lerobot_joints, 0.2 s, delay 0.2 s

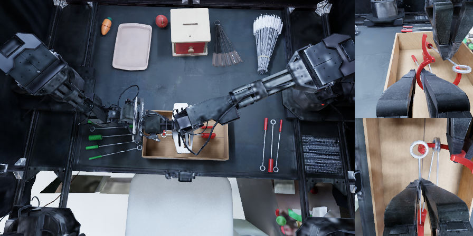R joints 22 29 -15 -4 63 18, -184 33 102, -2 22 -98, 100 8 0, 0. L joints -38 24 57 -40 -78 6, -139 75 95, 0 -100 -10, -100 0 1, 5. Camera -312 20 831, 25 2 -97, 4 -100 -1
{"right_j1.pos": 21.6, "right_j2.pos": 28.6, "right_j3.pos": -15.2, "right_j4.pos": -4.4, "right_j5.pos": 63.1, "right_j6.pos": 18.0, "right_grip.pos": 1, "left_j1.pos": -37.8, "left_j2.pos": 24.3, "left_j3.pos": 56.6, "left_j4.pos": -40.1, "left_j5.pos": -78.4, "left_j6.pos": 6.1, "left_grip.pos": 8}

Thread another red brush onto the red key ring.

{"right_j1.pos": 21.2, "right_j2.pos": 30.8, "right_j3.pos": -15.4, "right_j4.pos": -4.3, "right_j5.pos": 62.0, "right_j6.pos": 18.7, "right_grip.pos": 0, "left_j1.pos": -37.8, "left_j2.pos": 24.3, "left_j3.pos": 56.6, "left_j4.pos": -40.1, "left_j5.pos": -78.4, "left_j6.pos": 6.1, "left_grip.pos": 0}
